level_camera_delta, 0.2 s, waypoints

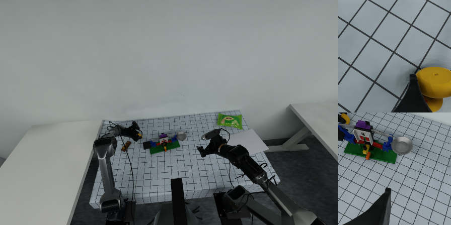R 178 659 351, -30 73 61, 89 -1 46, 91. L -274 948 592, 46 84 29, 55 -1 -84, 46. Camera 984, -2 75 66, 100 3 0

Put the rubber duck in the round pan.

R500499500500501501501 L529439528511504502454
